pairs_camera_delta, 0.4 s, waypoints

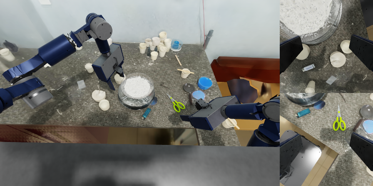R 226 86 589, -27 15 95, 83 -46 31, 86. L -119 -61 691, 12 59 80, -44 75 -49, 86. Base. Head 0 57. Camera 713, 2 -54 -84

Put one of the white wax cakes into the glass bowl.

R: position x=+0 y=+0 z=+0 rotation rx=+0.1 ry=-0.1 rz=+0.0 | L: position x=+0 y=+0 z=+0 | base forward=+20 left=+1 turn_left=+0.0 | head pan=+0.0 tilt=-0.1
